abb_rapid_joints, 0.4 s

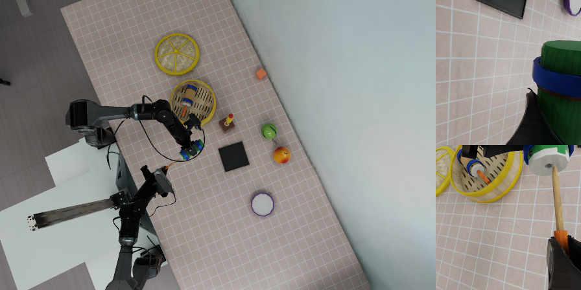R joints 64 83 -58 -34 33 87, 223 22 192, 53 45 -71, 14 -88 -45, 9. L joints -18 101 -83 -41 60 -10, 358 51 188, 13 -64 -75, 9 -75 66, 38. Camera 407 -88 1199, 5 11 -99, 91 -42 0
T_ROB_R: MoveAbsJ [64.1,82.6,-57.6,-33.6,32.8,87.4], vmax, fine, tool0;
T_ROB_R: g_MoveTo 9.3;
T_ROB_L: MoveAbsJ [-18.0,101.2,-83.1,-41.1,60.1,-10.0], vmax, fine, tool0;
T_ROB_L: g_MoveTo 37.8;

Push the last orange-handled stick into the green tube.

T_ROB_R: MoveAbsJ [63.1,84.1,-58.5,-33.4,31.3,86.8], vmax, fine, tool0;
T_ROB_R: g_MoveTo 0.0;
T_ROB_L: g_MoveTo 27.8;
